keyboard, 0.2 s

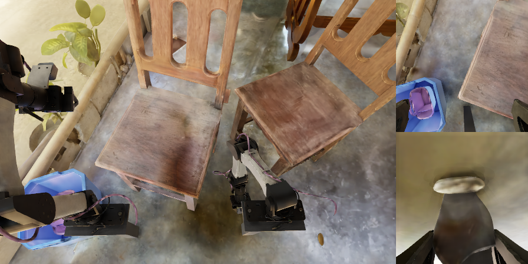R 231 1314 226, 13 87 -47, 99 -7 15, 48. L -408 552 395, -2 88 48, 100 0 5, 90. Camera 1367, 0 88 47, 100 0 0

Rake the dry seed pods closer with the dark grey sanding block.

R> a1 w13 x43
